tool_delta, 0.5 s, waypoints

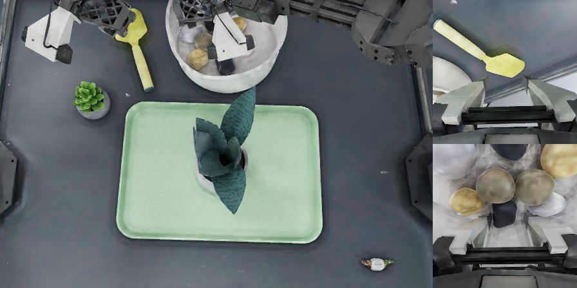R -7 775 508, -9 95 29, -95 0 -31, 50. L -196 690 449, 11 97 21, -87 -1 50, 53. Camera 791, 1 96 28, 100 -1 0

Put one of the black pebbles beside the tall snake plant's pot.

R500496500501500501470 L500500500500500500501
